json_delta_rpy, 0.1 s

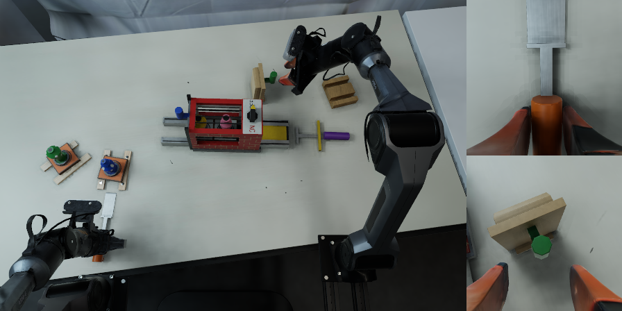R 471 -225 124, 29 50 -82, 87 -49 0, 43. L 123 291 18, 12 -3 -99, -19 -98 1, 22. Camera 6 -2 869, 32 -7 -94, -14 -99 2

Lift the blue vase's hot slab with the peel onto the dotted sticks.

{"right": {"position": {"x": -0.2, "y": 1.0, "z": -1.5}, "rotation": {"roll": -0.1, "pitch": 0.1, "yaw": 0.4}, "grip": 0.44}, "left": {"grip": 0.13}}
